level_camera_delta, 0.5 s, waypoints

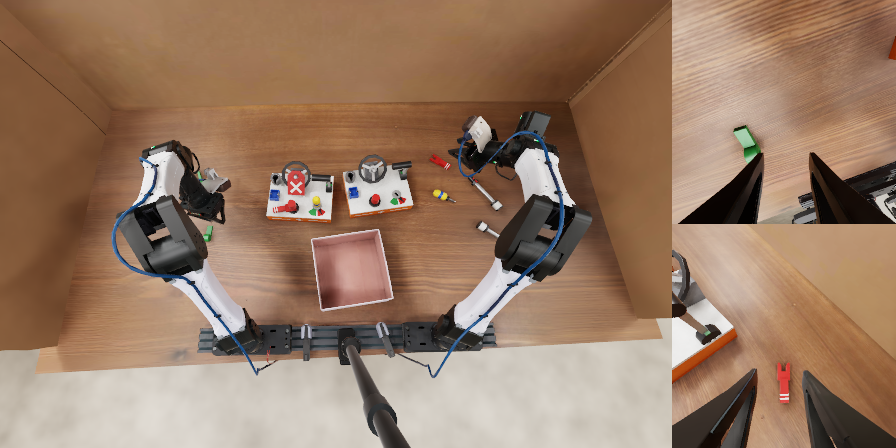R 342 757 475, -57 62 55, 61 -12 78, 39. L -337 832 286, 15 95 -26, 95 -21 -24, 38. Camera 899, 0 95 31, 100 0 0

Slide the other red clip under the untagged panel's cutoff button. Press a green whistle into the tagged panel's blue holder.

R516572506489497505501 L481514500487487513501
